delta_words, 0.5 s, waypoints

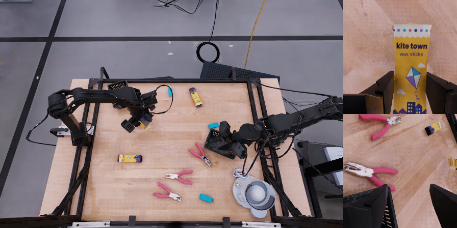R 193 869 244, -74 67 -7, -61 -62 49, 43. L -159 961 388, 8 99 -8, -65 -1 -76, 31. Camera 1034, -1 91 41, 100 1 0

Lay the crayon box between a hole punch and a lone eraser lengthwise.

R left 15 down 10 near 71 tipaway 23 ccw 35 tipright 16 close 1 L right 20 down 2 near 11 tipnear 1 cw 27 close 7
